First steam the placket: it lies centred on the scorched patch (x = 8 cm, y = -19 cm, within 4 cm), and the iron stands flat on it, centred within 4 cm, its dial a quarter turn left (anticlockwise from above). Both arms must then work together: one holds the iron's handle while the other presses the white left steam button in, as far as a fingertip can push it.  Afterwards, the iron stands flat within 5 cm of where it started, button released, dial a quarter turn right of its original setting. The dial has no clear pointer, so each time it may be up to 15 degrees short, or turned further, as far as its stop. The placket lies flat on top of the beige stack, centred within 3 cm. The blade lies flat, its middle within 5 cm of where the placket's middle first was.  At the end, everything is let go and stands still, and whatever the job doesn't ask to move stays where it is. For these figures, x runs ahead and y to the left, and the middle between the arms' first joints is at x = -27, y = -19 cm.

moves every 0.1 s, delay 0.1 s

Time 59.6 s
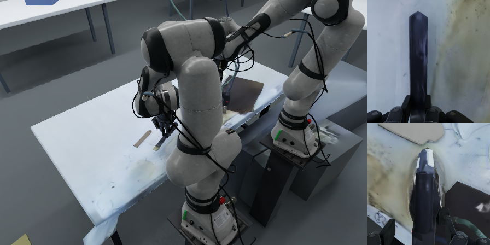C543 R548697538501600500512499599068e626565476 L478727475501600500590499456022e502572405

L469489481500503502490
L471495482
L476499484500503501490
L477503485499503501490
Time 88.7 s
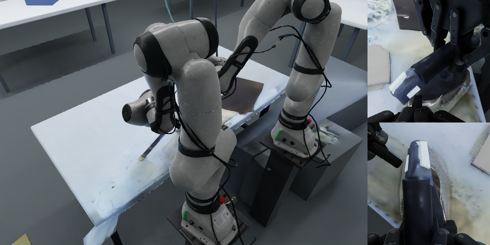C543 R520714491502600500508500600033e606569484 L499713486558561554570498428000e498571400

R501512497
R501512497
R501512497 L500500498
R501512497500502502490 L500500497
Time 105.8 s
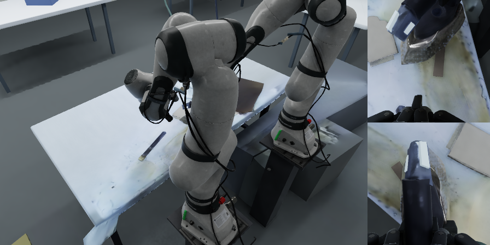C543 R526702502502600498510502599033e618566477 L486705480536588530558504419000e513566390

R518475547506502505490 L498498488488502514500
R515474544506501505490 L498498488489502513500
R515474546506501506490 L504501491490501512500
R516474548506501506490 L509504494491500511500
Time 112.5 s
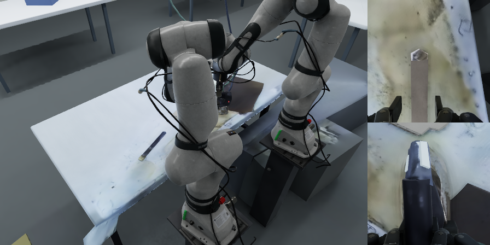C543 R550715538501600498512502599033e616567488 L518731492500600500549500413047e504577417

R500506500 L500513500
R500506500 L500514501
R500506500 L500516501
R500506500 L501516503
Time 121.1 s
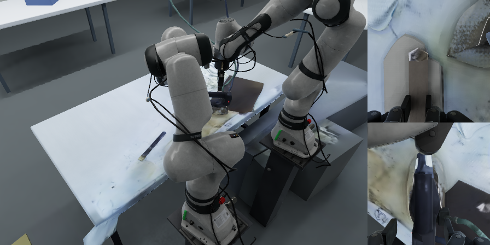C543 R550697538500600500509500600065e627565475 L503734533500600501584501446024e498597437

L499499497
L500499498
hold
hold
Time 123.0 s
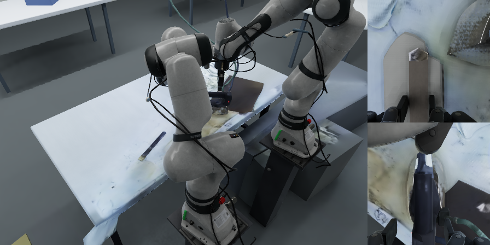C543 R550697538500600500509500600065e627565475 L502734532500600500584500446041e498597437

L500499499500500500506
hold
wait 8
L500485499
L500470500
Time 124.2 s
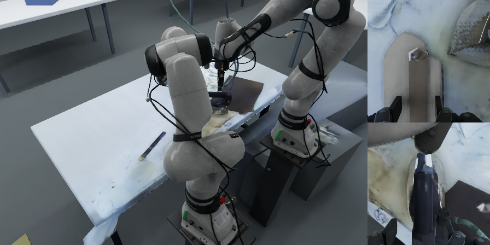C543 R550697538500600500509500600065e627565475 L502734532500600500584500446047e498596436

L494460490
L488456479
L482468466500499499500
L478482457
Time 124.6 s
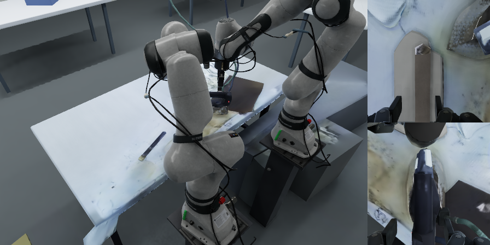C543 R550697538500600500509500600065e627565475 L499722529498600500585502447047e498590431

L476493453
L484499464
L485500468502500497500
L485499469503500497500
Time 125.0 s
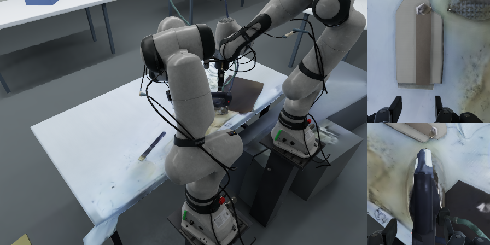C543 R550697538500600500509500600065e627565475 L492721517498600497585501448047e498584423

L483498466503500497500
L486497474504500498500
L484496473504500498500
L484495472504500498500
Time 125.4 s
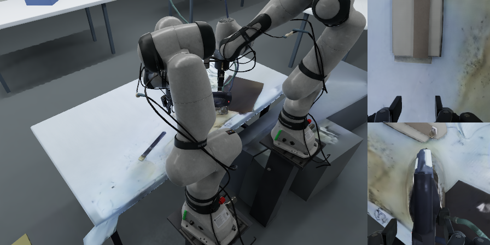C543 R550697538500600500509500600065e627565475 L487722506498600496586500449047e497580418

L481495468504500498500
L485495476504500498500
L483495474504500499500
L482495473505501499500
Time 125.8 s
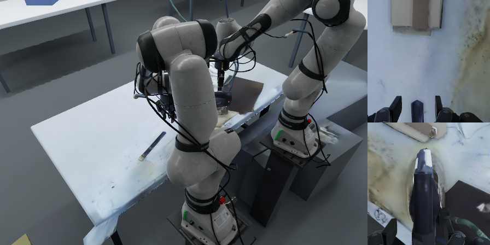C543 R550697538500600500509500600065e627565475 L481722496499600496587499450047e498576412

L479496470505501499500
L483495477505501499500
L481495476504500499500
L480494475504500500500
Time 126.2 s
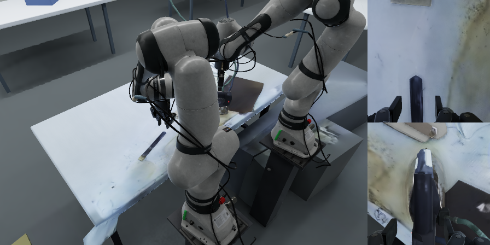C543 R550697538500600500509500600065e627565475 L475722485500600496587498450047e499574407

L476495471504500500500
L480495478505500500500
L479498477505500500500
L480501479505501500500
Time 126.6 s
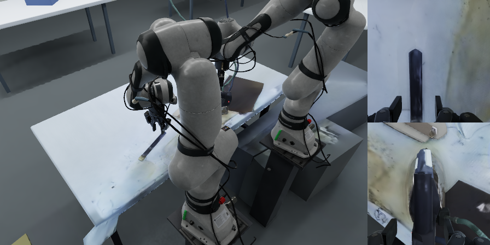C543 R550697538500600500509500600065e627565475 L470722475500600496587498451047e500571402

L480502480505501500500
L482502484505501500500
L487506493504501501500
L491509502504501501500
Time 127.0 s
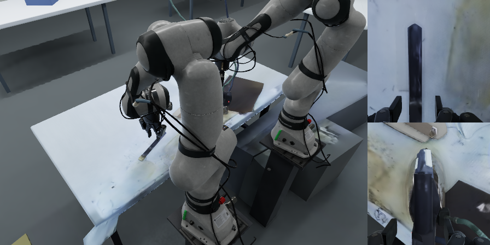C543 R550697538500600500509500600065e627565475 L465724466501600496588497452047e500571399

L494511508504501501500
L495512511504502501500
L494513512504502501500
L495514512503501501500
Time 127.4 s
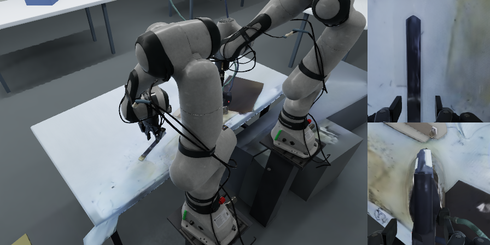C543 R550697538500600500509500600065e627565475 L464726464501600497588498452047e499571399

L495514512503501501500
L495514513503500501500
L495512514503500501500
L496509515503500501500
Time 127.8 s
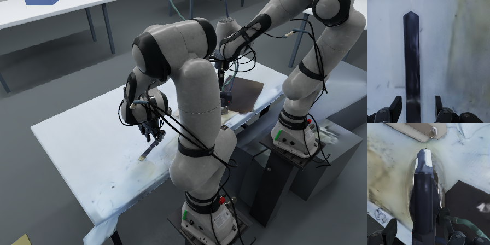C543 R550697538500600500509500600065e627565475 L464729463501600497587498451047e497572401

L496506515503500501500
L495504516503499501500
L495503516503499501500
L495503514
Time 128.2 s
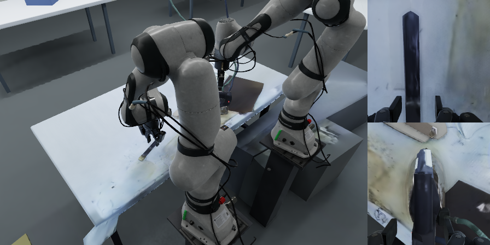C543 R550697538500600500509500600065e627565475 L464730464501600498587499451047e496572402

L496503510
L498503506
L499502502
hold
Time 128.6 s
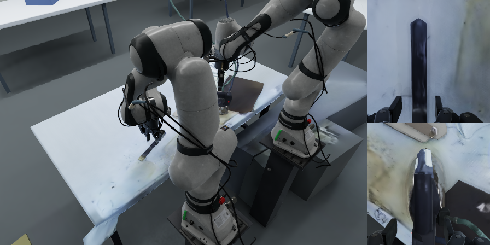C543 R550697538500600500509500600065e627565475 L463731467500600500587500451047e495573403

hold
hold
L500498499
L500498499
L500498499
L500498499
L500498499
L500498499
L500498499
L500498499
L500498499
L500498499
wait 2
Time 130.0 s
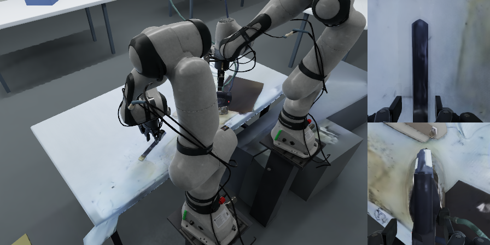C543 R550697538500600500509500600065e627565475 L463731468500600500587500451047e494574404

L501500498
L501500498
L501500498
L502503498
L502506498
L502508499
L501510500
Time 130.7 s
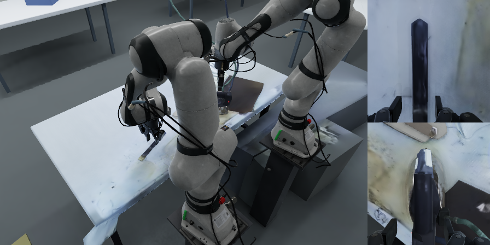C543 R550697538500600500509500600065e627565475 L463731467500600500587500451047e494574404

L501512501
L501514502
L501515503
L501516504
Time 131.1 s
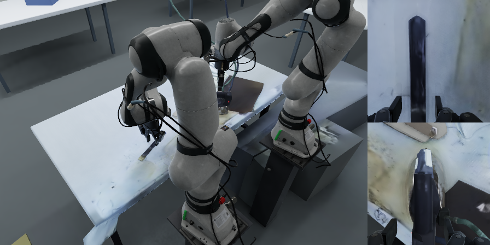C543 R550697538500600500509500600065e627565475 L463732466500600499587500451047e494574404

L500516504
L500516505
L500516505
L499516505
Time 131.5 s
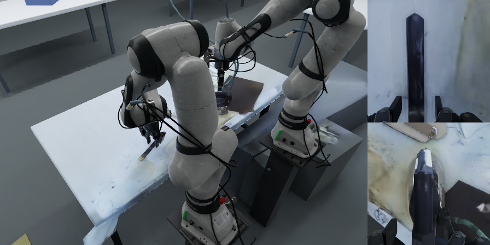C543 R550697538500600500509500600065e627565475 L463734466500600499587500451047e493575405

L499516506
L499516506
L499516507
L499514507
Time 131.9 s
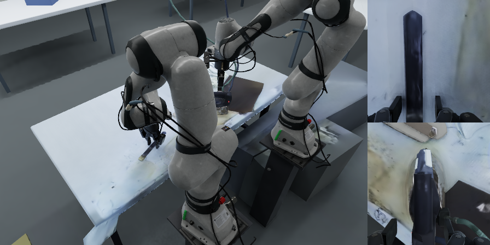C543 R550697538500600500509500600065e627565475 L464736465500600499587500451047e491576407

L498511507
L498510507
L498510507
L498510507
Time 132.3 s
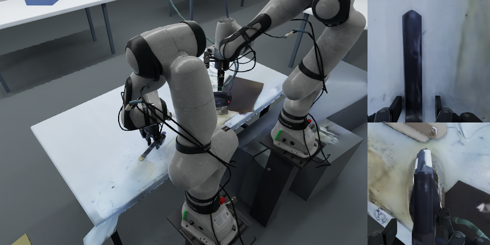C543 R550697538500600500509500600065e627565475 L464737466500600499587500451047e491576407

L500500500
L500500500
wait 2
L500499503500500500460
L500499506501499499460
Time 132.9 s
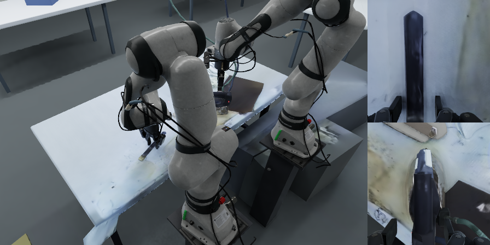C543 R550697538500600500509500600065e627565475 L463737466499600499587500451045e491576407

L500499506501499499460
L500500500500500500500
L500500500500500500510
L500500500500500500511
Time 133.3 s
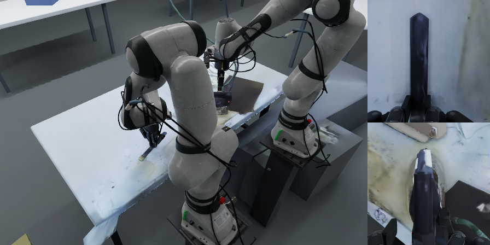C543 R550697538500600500509500600065e627565475 L463736467499600500587501451022e491576407

L500500500500500500511
hold
hold
hold
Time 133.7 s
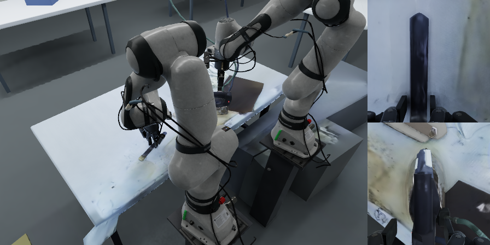C543 R550697538500600500509500600065e627565475 L463736467499600500587501451033e491576407

L500500500500500500467
L500500500500500500467
L500500500500500500470
L500500500500500500478
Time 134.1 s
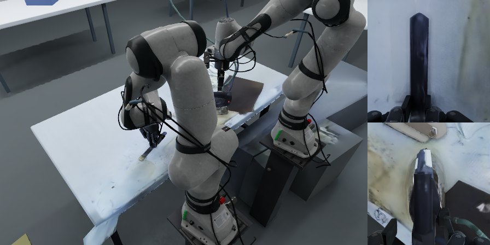C543 R550697538500600500509500600065e627565475 L463736467499600500587501451022e491576407

L500500500500500500478
L500500500500500500478
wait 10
R499501494505505503460 L498486502
R498502489509510506460 L495472504
R498503485512513507460 L484472514
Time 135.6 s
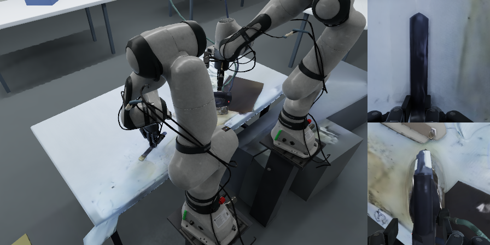C543 R549697538499600501512499599057e627565474 L463736467499600500587501451022e492576407

R502502483513513507460 L474475521
R505499485513513507460 L466481526
R508497490511510506467 L473489521
R503496493512512507476 L476503521499502497490
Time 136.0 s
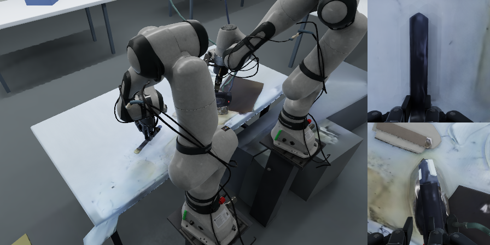C543 R546699532493599512525490596015e628565469 L455729474497600501588504452022e491576406

R497495493515514508485 L477515521499502496490
R489495491517517510494 L483520515498502496490
R484496489518518510500 L488521510498502496490
R484497487518519511500 L494518504498502497490
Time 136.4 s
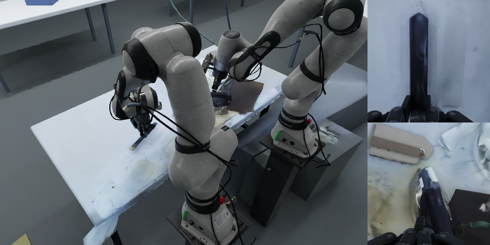C543 R541698530488596524538482591000e628566463 L450731479498600502588503452022e488578409

R485499488518519511500 L496514502498502498490
R490502488519520511500 L497508501
R494505489519520510500 L496503501
R502507492520520510500 L496500501
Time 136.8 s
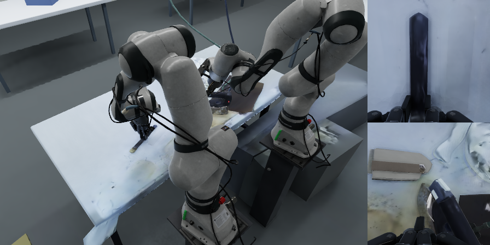C543 R534700522484590540556475579000e624570452 L450736479500600501588500453022e485581412

R507508495521520510500 L497500501
R513508500522520510500 L497500501
R518507504522520511500 L497500501
R523506510523520512500 L498500501
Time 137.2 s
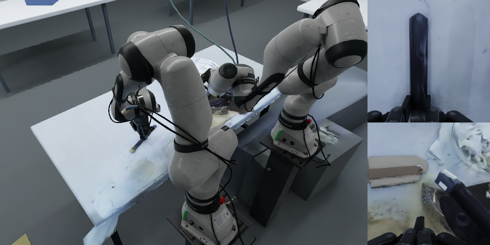C543 R533706515486581557574470560000e620580433 L449736479500600501588500452022e484582412

R527505513523520512500
R531503518523521511500
R532500520523521511500
R523495520518515509500
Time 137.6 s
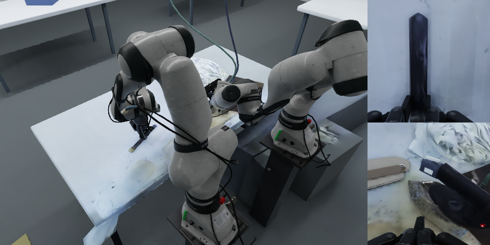C543 R540710514491570570585469542000e621592419 L449736480500600500587500451022e484582412

R519494518517515509500
R516494516516515509500
R513495512514513508500
R508497510515513508500
